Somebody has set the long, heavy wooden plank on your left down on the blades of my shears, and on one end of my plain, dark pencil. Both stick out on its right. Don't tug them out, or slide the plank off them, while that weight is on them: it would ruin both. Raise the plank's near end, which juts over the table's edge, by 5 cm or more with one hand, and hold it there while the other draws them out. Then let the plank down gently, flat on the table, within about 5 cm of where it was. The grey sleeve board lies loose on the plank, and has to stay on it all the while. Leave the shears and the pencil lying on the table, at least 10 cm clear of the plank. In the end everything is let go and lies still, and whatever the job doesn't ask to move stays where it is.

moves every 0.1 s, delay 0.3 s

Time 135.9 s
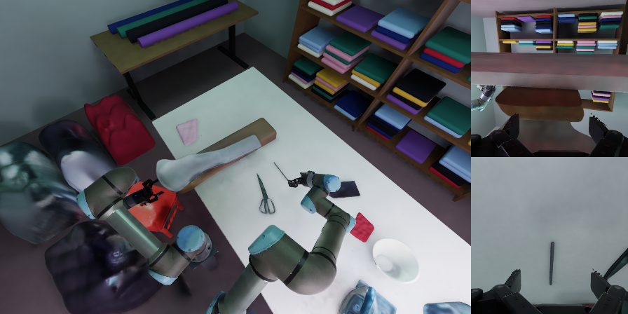C558 R585779390471582550413500450088 L387804390588482544455500589088

hold
hold
hold
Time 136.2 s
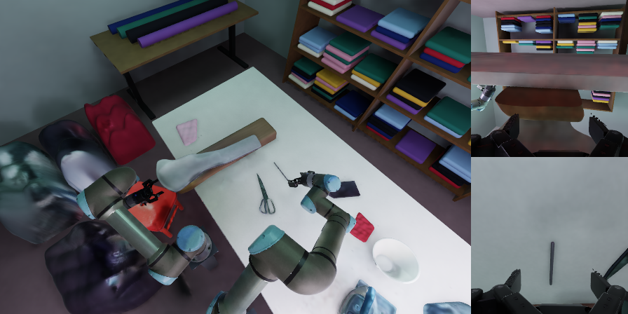C558 R586779390471582550413500450088 L387804390588482544455500589088

done
